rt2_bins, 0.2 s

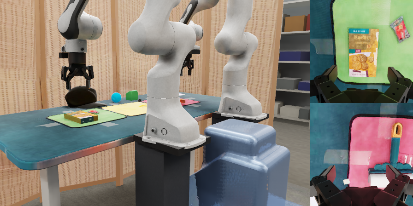R 435 -428 165, 0 1 -100, -1 100 1, 85. L 450 318 145, 0 0 -100, 0 -100 0, 85. Camera -598 898 288, 69 -70 -18, -71 -70 0

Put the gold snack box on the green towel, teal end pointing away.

1 128 128 128 128 128 128 0 128 128 128 128 128 128 0
